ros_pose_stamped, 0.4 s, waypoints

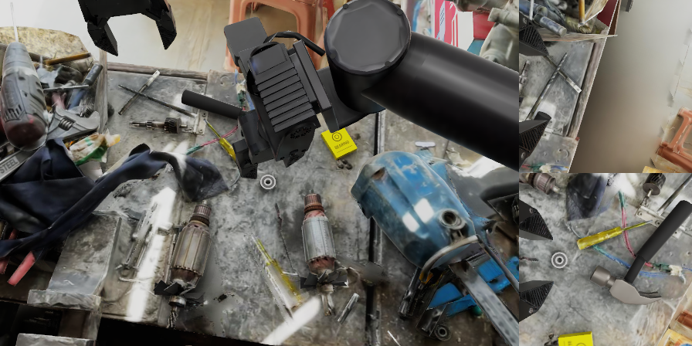R 421 46 87, 8 4 -100, 51 -86 0, 48. L 570 284 128, 7 3 -100, 33 -94 -1, 74. Camera 155 12 725, 36 7 -93, 18 -98 0
right_pose: {position: {x: 0.4208, y: 0.0461, z: 0.0868}, orientation: {x: -0.964, y: -0.263, z: -0.042, w: 0.010}}
right_gripper: {position: 0.0479}
left_pose: {position: {x: 0.5705, y: 0.2838, z: 0.1283}, orientation: {x: -0.985, y: -0.169, z: -0.036, w: 0.010}}
left_gripper: {position: 0.0744}

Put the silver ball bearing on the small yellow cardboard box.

right_pose: {position: {x: 0.4197, y: 0.0455, z: 0.0159}, orientation: {x: -0.964, y: -0.262, z: -0.042, w: 0.010}}
right_gripper: {position: 0.0485}
left_pose: {position: {x: 0.5704, y: 0.2838, z: 0.1282}, orientation: {x: -0.985, y: -0.169, z: -0.036, w: 0.010}}
left_gripper: {position: 0.0748}
